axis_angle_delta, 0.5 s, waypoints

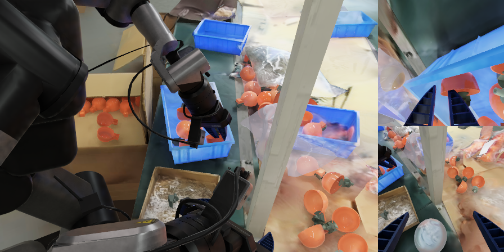R 241 -405 259, 74 33 -59, 41 -91 0, 102. L 444 -35 65, 39 -12 -91, -57 75 -34, 18. Camera 14 -645 774, 34 66 -67, 89 -46 0

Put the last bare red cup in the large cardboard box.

left position: -1.6 0.2 3.5; rotation: 0.37 0.80 0.47 0.4; gripper: 1.8
